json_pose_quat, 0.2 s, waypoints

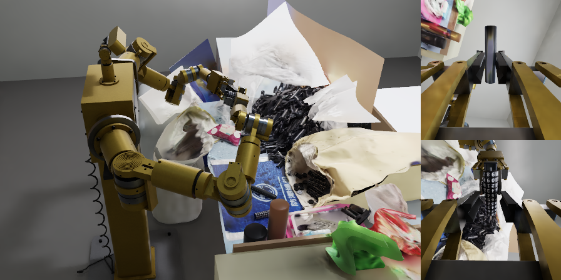R 421 -21 383, 17 94 -31, 34 24 91, 33. L 415 22 373, 24 -96 17, 34 25 91, 18. Camera 111 -1490 1211, 11 82 -56, 99 -14 0
{"right": {"position": [0.421, -0.021, 0.383], "rotation": [0.036, -0.190, -0.787, -0.586], "gripper": 0.033}, "left": {"position": [0.415, 0.022, 0.373], "rotation": [0.763, 0.611, 0.202, -0.059], "gripper": 0.018}}

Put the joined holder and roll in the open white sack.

{"right": {"position": [0.419, -0.026, 0.385], "rotation": [0.035, -0.190, -0.786, -0.587], "gripper": 0.035}, "left": {"position": [0.413, 0.020, 0.374], "rotation": [0.764, 0.610, 0.200, -0.061], "gripper": 0.000}}
